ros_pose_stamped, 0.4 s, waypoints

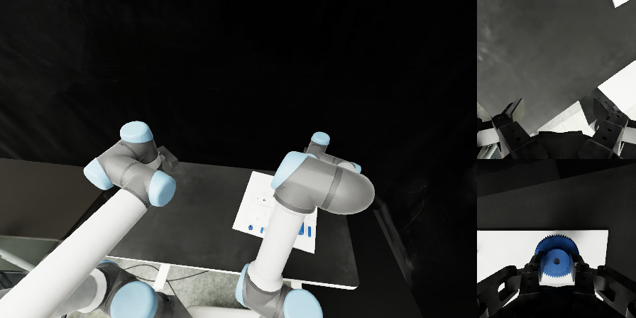R 621 -404 76, 0 0 -100, -27 -96 0, 31. L 336 246 307, 3 0 -100, -68 -74 -2, 85. Camera -127 -43 964, 70 1 -71, 3 -100 3
right_pose: {position: {x: 0.6210, y: -0.4035, z: 0.0762}, orientation: {x: 0.991, y: -0.135, z: 0.001, w: 0.002}}
right_gripper: {position: 0.0306}
left_pose: {position: {x: 0.3355, y: 0.2465, z: 0.3067}, orientation: {x: -0.932, y: 0.363, z: -0.012, w: 0.006}}
left_gripper: {position: 0.0849}

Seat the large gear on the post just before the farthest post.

right_pose: {position: {x: 0.6176, y: -0.2769, z: 0.0841}, orientation: {x: 0.991, y: -0.135, z: 0.001, w: 0.002}}
right_gripper: {position: 0.0003}
left_pose: {position: {x: 0.3355, y: 0.2465, z: 0.3066}, orientation: {x: -0.932, y: 0.363, z: -0.012, w: 0.006}}
